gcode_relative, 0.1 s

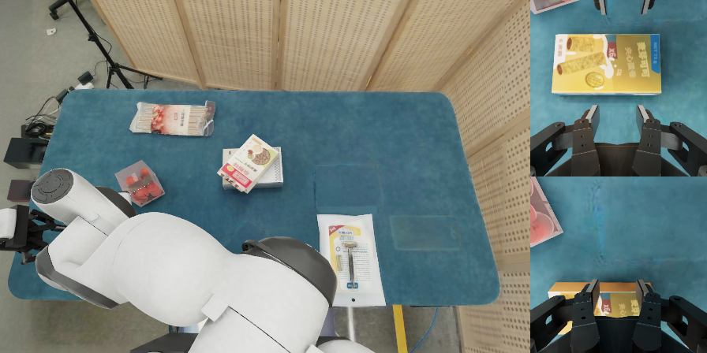R 367 396 64, -5 16 -99, -97 -24 1, 42. L 342 537 61, 8 -35 -93, -97 -23 0, 43. Camera 223 -28 847, 37 1 -93, 2 -100 0

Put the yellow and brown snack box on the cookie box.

T1 G91 G1 X-0.5 Y-0.1 Z0.0 A0.0 B0.0 C0.0 S41.9
T2 G91 G1 X0.0 Y0.0 Z0.0 A0.0 B0.0 C0.0 S42.4
